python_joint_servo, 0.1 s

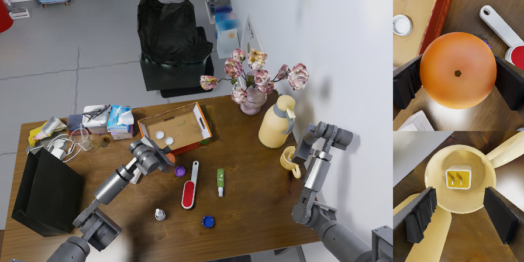R joints 135 -83 -55 -81 -26 110 93, 575 -475 117, 14 0 -99, -86 50 -12, 49. L joints 39 88 -48 -64 -30 88 2, 591 120 124, 22 -31 -93, -82 -57 -1, 59. Camera 18 10 1381, 49 -2 -87, -8 -100 -2
right.servo_j([2.358, -1.457, -0.957, -1.410, -0.462, 1.921, 1.625])
right.gripper.move(0.049)
left.servo_j([0.673, 1.540, -0.835, -1.121, -0.518, 1.531, 0.039])
left.gripper.move(0.059)

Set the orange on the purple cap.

right.gripper.move(0.048)
left.servo_j([0.679, 1.575, -0.796, -1.052, -0.564, 1.468, 0.162])
left.gripper.move(0.055)
